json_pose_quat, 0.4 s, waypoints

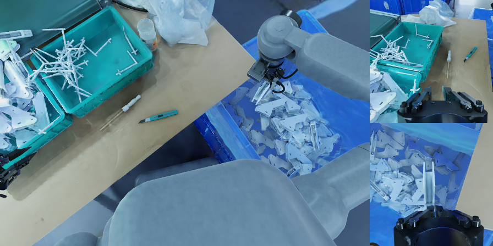R 388 -388 38, 0 -24 -97, 78 61 -15, 2. L 290 361 181, 51 -57 -64, -75 -67 0, 22. Camera 109 -25 857, 23 -6 -97, -23 -97 0
{"right": {"position": [0.388, -0.388, 0.038], "rotation": [0.051, 0.427, 0.896, -0.108], "gripper": 0.002}, "left": {"position": [0.290, 0.361, 0.181], "rotation": [0.172, 0.827, -0.370, 0.387], "gripper": 0.022}}

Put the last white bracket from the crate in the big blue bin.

{"right": {"position": [0.282, -0.460, -0.051], "rotation": [-0.072, 0.502, 0.840, -0.194], "gripper": 0.000}, "left": {"position": [0.290, 0.361, 0.180], "rotation": [0.171, 0.827, -0.371, 0.386]}}
